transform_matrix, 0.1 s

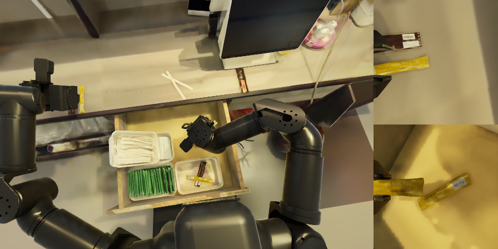R 403 -111 -113, 19 -34 -92, 81 59 -5, 19. L 589 475 55, 42 -3 -91, -20 -98 -6, 35. Camera 202 32 772, 26 -4 -96, -15 -99 0
right matrix: -0.559 0.808 0.186 0.403 0.736 0.587 -0.338 -0.111 -0.382 -0.052 -0.923 -0.113; gripper: 0.019
left matrix: 0.885 -0.197 0.422 0.589 -0.203 -0.979 -0.031 0.475 0.419 -0.059 -0.906 0.055; gripper: 0.035

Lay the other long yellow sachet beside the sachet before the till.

right matrix: -0.637 0.732 0.243 0.411 0.669 0.681 -0.299 -0.112 -0.384 -0.028 -0.923 -0.039; gripper: 0.008
left matrix: 0.797 -0.460 0.391 0.584 -0.486 -0.873 -0.038 0.421 0.360 -0.159 -0.919 0.070
